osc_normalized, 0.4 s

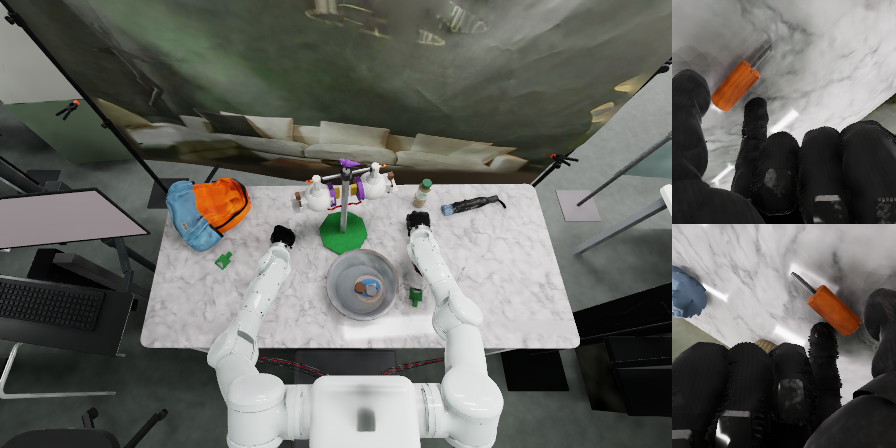R 643 -280 12, 0 -1 -100, -96 27 0, 30, tips -26 -145 182, -20 -176 177, -14 -128 91, -2 -131 77, 6 -133 70. L 575 252 14, 0 0 -100, 99 13 0, 33, tips -36 142 196, -19 175 194, -29 126 96, -17 127 82, -2 122 75. Camera 47 55 1313, 43 -1 -90, -1 -100 0

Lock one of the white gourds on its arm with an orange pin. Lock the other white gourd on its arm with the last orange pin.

[0.007, 0.004, -0.019, 0.005, -0.005, -0.001, 1.00, 0.067, -0.060, -0.030, 0.036, 0.068, -0.038, 0.000, 0.000, 0.000, 0.000, 0.000, 0.000, 0.000, 0.000, 0.000, 0.003, 0.002, -0.035, -0.002, 0.007, -0.005, 1.00, 0.071, 0.074, -0.030, 0.055, -0.095, -0.053, 0.000, 0.000, 0.000, 0.000, 0.000, 0.000, 0.000, 0.000, 0.000]
